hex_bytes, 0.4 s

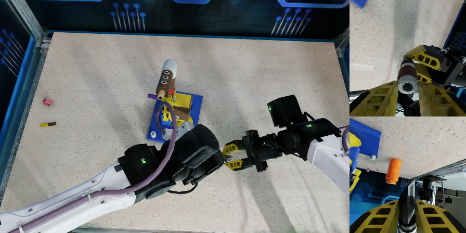R 140 681 201, -79 61 -7, 23 19 -95, 18. L 94 627 178, 58 76 29, 67 -65 35, 23. Camera 826, 1 90 43, 100 -1 0

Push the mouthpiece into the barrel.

7927FE7F28E37EF7F3FFF7F17F38168147FF7F2FFF
